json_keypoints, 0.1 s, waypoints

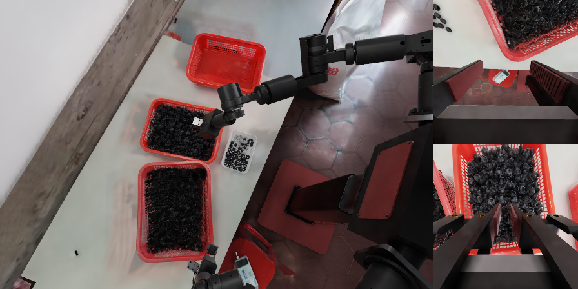R 648 21 132, 43 4 -90, 11 -99 1, 17. L 389 464 184, 4 -1 -100, 4 -100 2, 86. Camera 424 292 1245, 10 -22 -97, -91 -42 0
{"right": {"points": [596.2, 16.0, 240.3, 645.5, 39.4, 131.9, 649.6, 2.9, 132.1]}, "left": {"points": [384.2, 465.6, 304.2, 390.6, 411.1, 185.1, 386.4, 516.6, 183.5]}}

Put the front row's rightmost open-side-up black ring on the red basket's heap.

{"right": {"points": [602.8, 16.9, 236.6, 651.3, 38.4, 127.8, 654.7, 7.0, 127.7]}, "left": {"points": [381.6, 466.6, 304.1, 388.0, 412.2, 185.0, 383.7, 517.7, 183.3]}}
